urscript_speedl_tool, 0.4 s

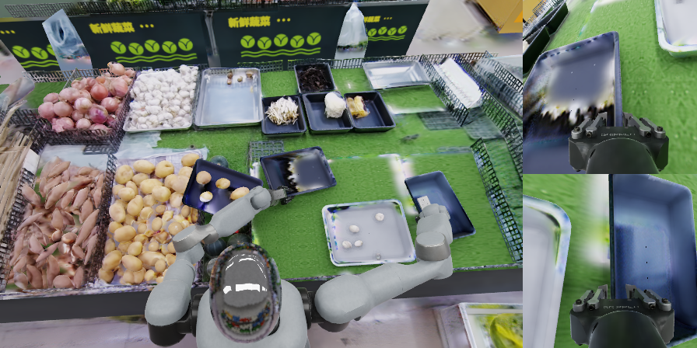R 767 1386 612, 34 87 35, 90 -41 15, 31. L 145 1375 749, 57 68 46, 23 40 -88, 28. Camera 1363, -1 85 53, 100 1 0

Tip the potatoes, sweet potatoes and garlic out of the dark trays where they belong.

speedl(in_tool([0.024, 0.025, -0.178, 0.00, 0.00, 0.00]), a=5) # right
rq_move(145) # right
speedl(in_tool([0.032, 0.001, -0.183, -0.12, 0.04, 0.10]), a=5) # left
rq_move(164) # left
